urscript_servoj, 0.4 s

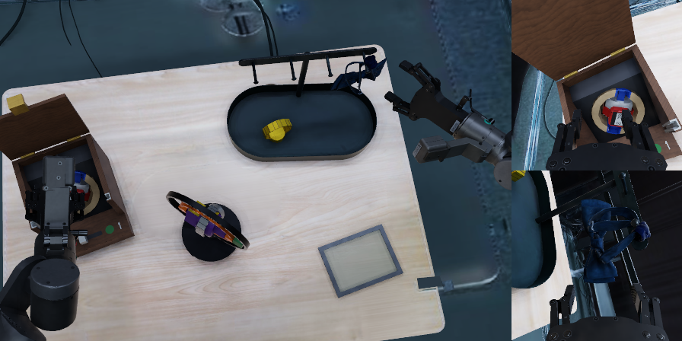R joints 52 47 -98 -37 -5 -53 -35, 570 -329 116, 76 64 -11, 33 -24 91, 70. L joints 7 51 19 -128 -62 50 52, 426 295 164, 75 18 -64, -7 -94 -34, 50. Camera 120 -1 1121, 30 -4 -95, -13 -99 0
servoj([0.9003, 0.8161, -1.7070, -0.6381, -0.0902, -0.9322, -0.6116]) # right
rq_move(7) # right
servoj([0.1177, 0.8925, 0.3261, -2.2404, -1.0837, 0.8678, 0.9120]) # left
rq_move(79) # left

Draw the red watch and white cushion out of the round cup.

rq_move(4) # right
servoj([0.0950, 0.9205, 0.4244, -2.2149, -1.0590, 0.8837, 0.9030]) # left
